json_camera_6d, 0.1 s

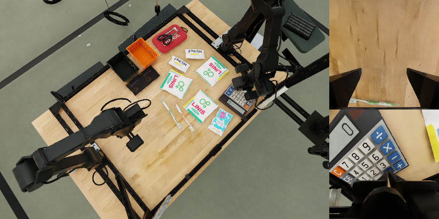R 414 -121 920, 1 24 97, -22 -95 24, 0. L -165 100 744, 0 25 97, -67 -72 18, 77. Camera 888, 0 -25 -97
{"right": {"position": [0.414, -0.121, 0.920], "rotation": [-0.976, 0.211, -0.046, -0.216, -0.948, 0.235], "gripper": 0.000}, "left": {"position": [-0.165, 0.100, 0.744], "rotation": [-0.746, 0.645, -0.167, -0.666, -0.723, 0.181], "gripper": 0.077}}

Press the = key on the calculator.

{"right": {"position": [0.414, -0.124, 0.908], "rotation": [-0.976, 0.210, -0.048, -0.216, -0.950, 0.226], "gripper": 0.000}, "left": {"position": [-0.165, 0.100, 0.744], "rotation": [-0.747, 0.644, -0.167, -0.665, -0.724, 0.181], "gripper": 0.078}}
